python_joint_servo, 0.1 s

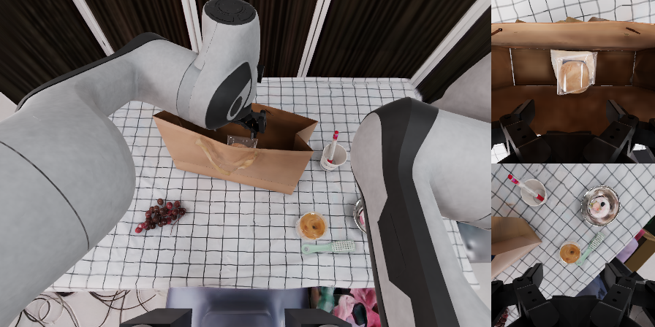R joints -34 -37 24 -144 15 108 -15, 366 -288 349, 0 0 -100, -76 -66 0, 75. L joints -23 8 -2 -114 1 121 -58, 525 1 266, 0 2 -100, -24 -97 -2, 85. Camera 203 -24 842, 38 0 -93, 0 -100 0
right.servo_j([-0.586, -0.651, 0.412, -2.505, 0.259, 1.883, -0.268])
right.gripper.move(0.075)
left.servo_j([-0.405, 0.137, -0.040, -1.983, 0.025, 2.111, -1.007])
left.gripper.move(0.085)

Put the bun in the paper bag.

left.servo_j([-0.408, 0.026, -0.052, -1.948, 0.001, 1.968, -1.006])
